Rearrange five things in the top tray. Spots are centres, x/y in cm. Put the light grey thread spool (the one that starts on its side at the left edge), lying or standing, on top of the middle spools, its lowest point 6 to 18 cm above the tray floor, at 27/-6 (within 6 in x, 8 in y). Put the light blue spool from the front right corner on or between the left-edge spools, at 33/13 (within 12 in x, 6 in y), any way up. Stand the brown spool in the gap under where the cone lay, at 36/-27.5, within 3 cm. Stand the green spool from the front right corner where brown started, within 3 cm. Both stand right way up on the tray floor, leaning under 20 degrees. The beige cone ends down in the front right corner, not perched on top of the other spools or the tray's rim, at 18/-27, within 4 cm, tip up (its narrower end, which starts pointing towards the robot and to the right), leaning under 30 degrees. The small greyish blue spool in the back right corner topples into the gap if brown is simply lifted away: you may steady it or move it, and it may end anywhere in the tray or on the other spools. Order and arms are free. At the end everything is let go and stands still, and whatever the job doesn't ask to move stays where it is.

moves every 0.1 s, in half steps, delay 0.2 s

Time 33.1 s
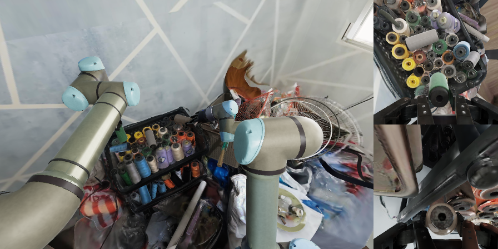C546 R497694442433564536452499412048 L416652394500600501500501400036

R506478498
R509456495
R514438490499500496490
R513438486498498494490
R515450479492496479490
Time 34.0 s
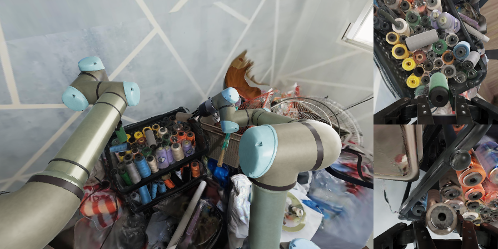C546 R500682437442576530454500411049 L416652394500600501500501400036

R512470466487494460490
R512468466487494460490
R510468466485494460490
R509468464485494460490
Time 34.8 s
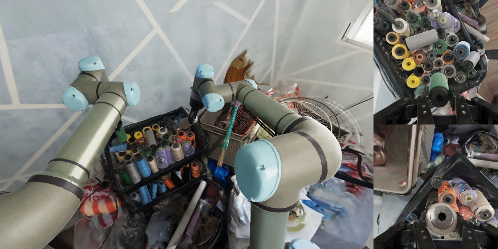C546 R504673424486599509463504407049 L416652394500600501500501400036

R511472464485494460490
R512474466486494462490
R512474466486494462490
R510472466485494460490
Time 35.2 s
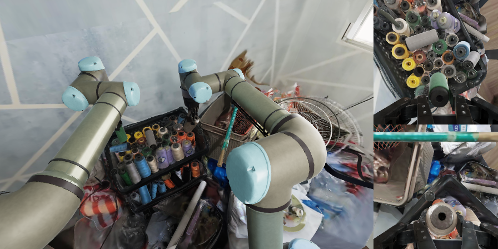C546 R506668417512599499467503406049 L416652394500600501500501400036

R510472466485494460490
R510472466485494460490
R512472466485494460490
R507482479489496476490
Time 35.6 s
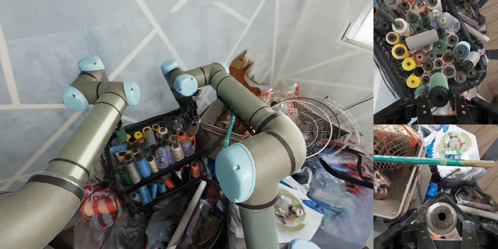C546 R508663411536593491472501404049 L416652394500600501500501400036

R502492493495500491490
hold
hold
hold
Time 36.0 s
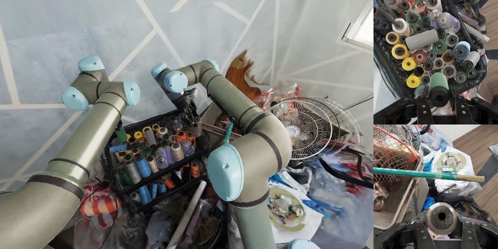C546 R509661407549586486474499403049 L416652394500600501500501400036

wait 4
R500512500
R500524500
R502534499
R502526499
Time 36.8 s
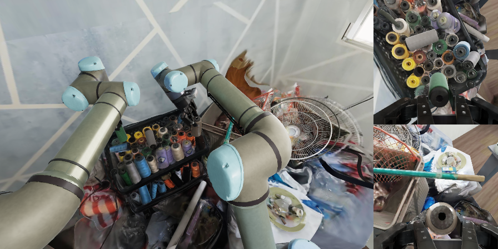C546 R509661408549586486474500404049 L416652394500600501500501400036

R502524499
R502526499
R502532499
R502532499
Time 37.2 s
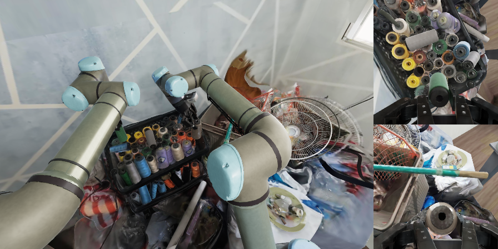C546 R509667408549586486473500404049 L416652394500600501500501400036

R501530498
R501532498
R502524499
R502524499
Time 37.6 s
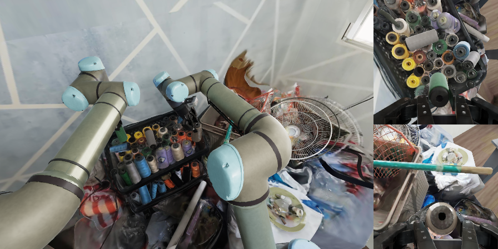C546 R509672408549586486473500404049 L416652394500600501500501400036

R502528499
R502534499
R502534499
R502534499
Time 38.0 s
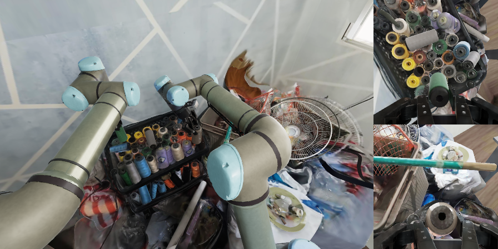C546 R509677408549586486473500404049 L416652394500600501500501400036

R502534499
R502530499
R502530499
R502532499
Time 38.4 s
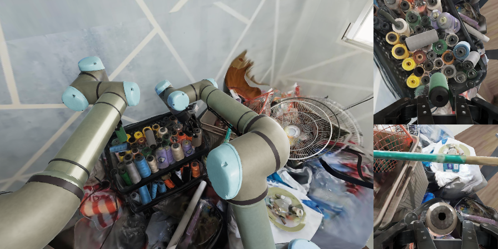C546 R510683408548586486473500404049 L416652394500600501500501400036

R502534499
R502534499
R500534500
R500534500
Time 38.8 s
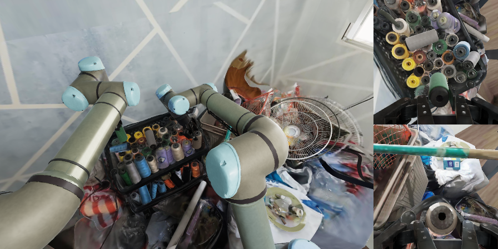C546 R510689408548586486473500404049 L416652394500600501500501400036

R502524499
R501524502
R499526504
R497534505502498499490
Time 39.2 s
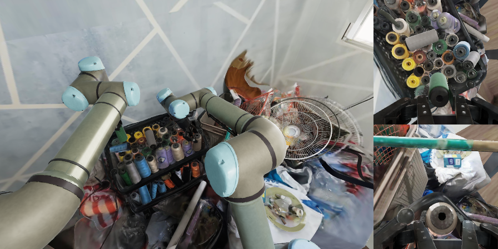C546 R510694408548586486473500404049 L416652394500600501500501400036

R497524503
R499518502
R498514501
R499508502500500500514
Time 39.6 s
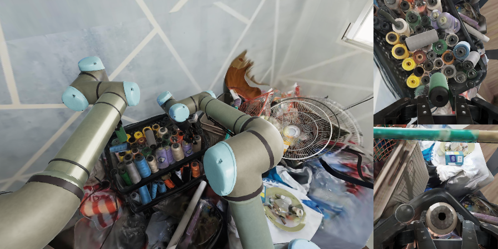C546 R509698409549586487474501403049 L416652394500600501500501400036

R500506500500500500512
R499502498500500500512
R499500498500498500508
hold
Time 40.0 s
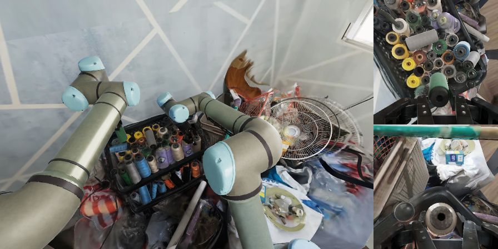C546 R509700409549586487474501403056 L416652394500600501500501400036

hold
hold
hold
hold
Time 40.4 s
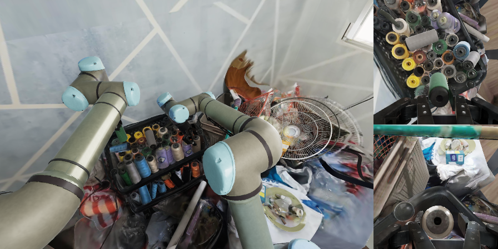C546 R509700409549586488475501403060 L416652394500600501500501400036

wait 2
R496480501
R494462502
R487432512
R481418522500496500500
R469418548499488498500
R465432563499480496500
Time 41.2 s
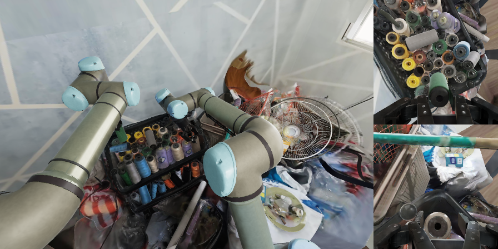C546 R508691410549586488475501403060 L416652394500600501500501400036

R462440574499476496500
R461442571499476496500
R468456558499482496500
R475466546499486496500
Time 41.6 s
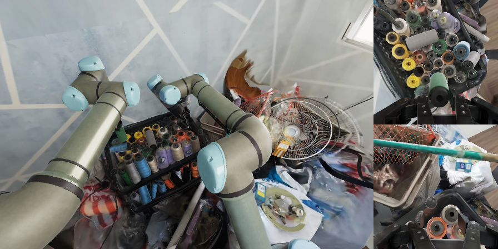C546 R501677421551586494487501401060 L416652394500600501500501400036

R488484524499494498500
R494496510
R500504500
R500504500
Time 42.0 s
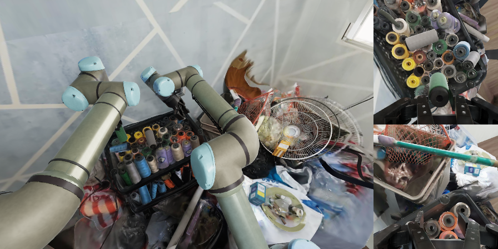C546 R497671429553585498495501400060 L416652394500600501500501400036

R500504500
R500504500
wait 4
R498506507500498500500
R491514521502492501500
R484526540509484502500
R478534556513476503500
R473542567517470502500
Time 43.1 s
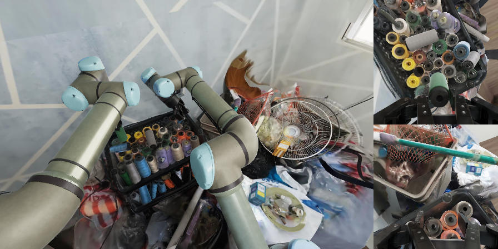C546 R496673431553585500498502400060 L416652394500600501500501400036

R470538574519468501500
R470540572520466499500
R471536568520466497500
R475530561519468495500
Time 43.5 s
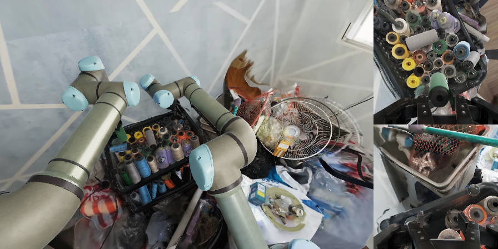C546 R491681443550584519516513402060 L416652394500600501500501400036

R479524551519472495500
R484518540517478493500
R486512526513484494500
R492506517507490496500
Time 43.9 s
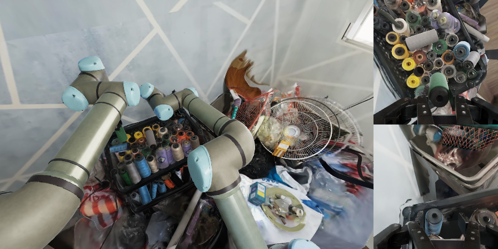C546 R486686454546579539535524409060 L416652394500600501500501400036

R498504507504494499500
hold
hold
R500492500
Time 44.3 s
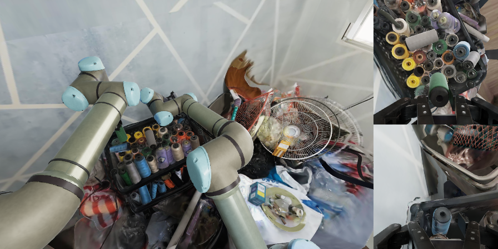C546 R485688457545577546541528413060 L416652394500600501500501400036

R500492500
R500496500
hold
hold
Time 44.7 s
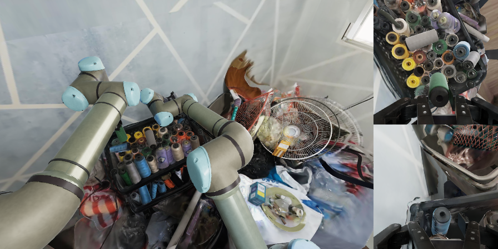C546 R485687457545577546541528413060 L416652394500600501500501400036

R505510503
R508520506
R513530509
R513532509498502499500
R511536510
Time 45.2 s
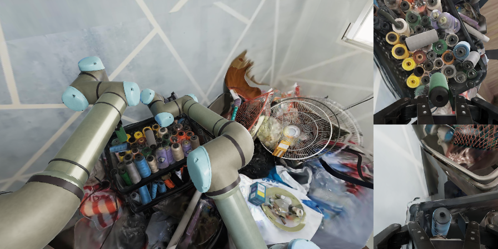C546 R486689458545576546541529413060 L416652394500600501500501400036

R509536510
R507536511
R506536509
R506530507
